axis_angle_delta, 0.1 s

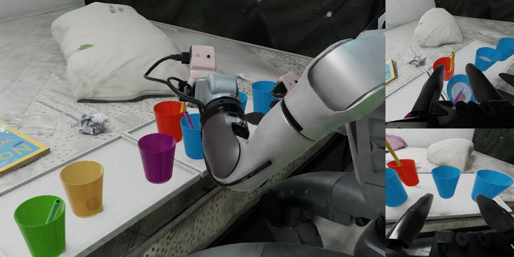R 326 -164 77, 97 -4 -25, -5 -100 0, 78. L 394 1 156, 78 -49 -38, -58 -80 -15, 41. Camera -181 583 513, 61 -63 -48, -71 -70 0

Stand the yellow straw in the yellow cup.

right position: 0.0 0.0 0.0; gripper: 7.8
left position: 0.1 0.0 0.2; rotation: -0.88 -0.34 0.33 0.4; gripper: 4.0
